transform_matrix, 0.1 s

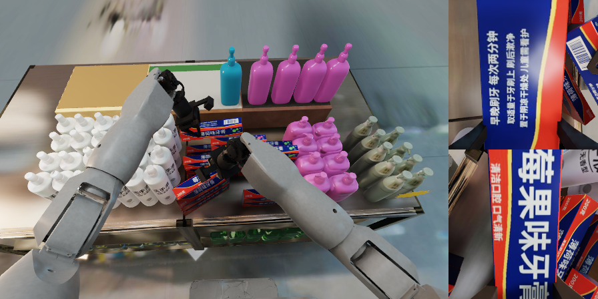R 506 79 225, 11 37 -92, 80 52 30, 32. L 640 141 284, -19 -42 -89, -98 0 21, 47. Base. Head 0 58. Camera 161 61 934, 52 -2 -85, -2 -100 1
right matrix: -0.590 0.801 0.106 0.506 0.771 0.519 0.368 0.079 0.240 0.299 -0.924 0.225; gripper: 0.032
left matrix: 0.088 -0.977 -0.195 0.640 -0.908 0.001 -0.419 0.141 0.410 0.214 -0.887 0.284; gripper: 0.047
base: 0.000 0.000 0.000
head: 0.000 1.016

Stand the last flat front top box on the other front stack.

right matrix: -0.551 0.835 0.001 0.507 0.796 0.525 0.301 0.078 0.250 0.167 -0.954 0.195; gripper: 0.016
left matrix: 0.089 -0.977 -0.196 0.640 -0.908 0.001 -0.418 0.141 0.409 0.215 -0.887 0.284; gripper: 0.031
head: 0.000 1.018
